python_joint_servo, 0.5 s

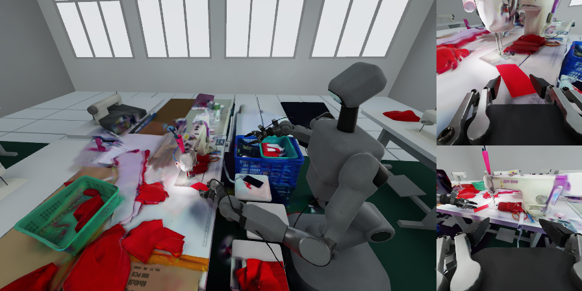R joints -100 62 73 132 41 -32 -27, 420 -333 165, 92 27 -28, 27 -96 -1, 100. L joints 23 -58 12 -77 -35 22 31, 667 24 29, 54 -73 -42, -80 -60 0, 62. Camera 491 794 815, 10 -84 -53, -99 -11 -1
right.servo_j([-1.746, 1.078, 1.282, 2.311, 0.720, -0.552, -0.463])
right.gripper.move(0.100)
left.servo_j([0.397, -1.019, 0.204, -1.352, -0.603, 0.386, 0.541])
left.gripper.move(0.062)

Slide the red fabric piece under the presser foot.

left.servo_j([0.379, -1.069, 0.228, -1.278, -0.586, 0.357, 0.544])
left.gripper.move(0.032)
